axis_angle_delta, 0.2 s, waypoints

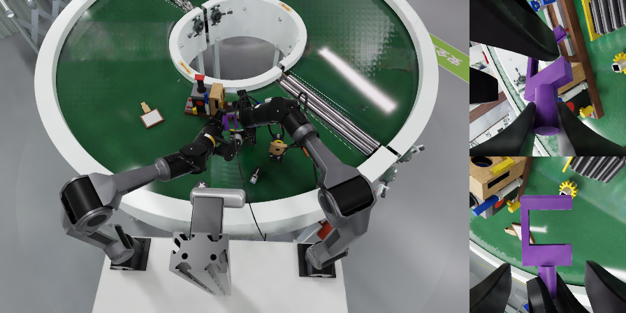R 363 -21 202, 33 59 -74, -80 -23 -55, 61. L 358 29 191, 84 -17 -52, -43 38 -82, 18. Camera -145 -39 921, 47 1 -88, 4 -100 1

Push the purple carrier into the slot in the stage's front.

right gripper: 6.2
left position: -0.6 1.4 0.6; rotation: -0.70 0.27 0.66 2.4; gripper: 0.0
